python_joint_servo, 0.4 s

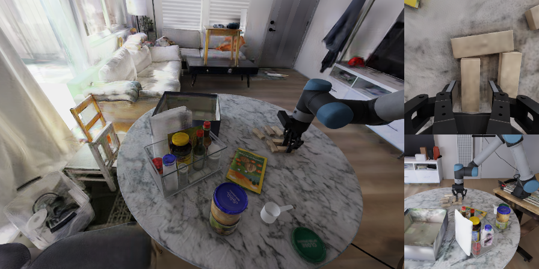R joints -220 -60 107 -136 -90 -88, 529 -273 27, 0 0 -100, 74 -67 0, 40. Camera 359 396 516, 59 -51 -63, -62 -78 6
arm.servo_j([-3.844, -1.056, 1.862, -2.373, -1.571, -1.542])
arm.gripper.move(0.040)

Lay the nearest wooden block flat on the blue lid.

arm.servo_j([-3.843, -1.056, 1.864, -2.375, -1.571, -1.541])
arm.gripper.move(0.000)
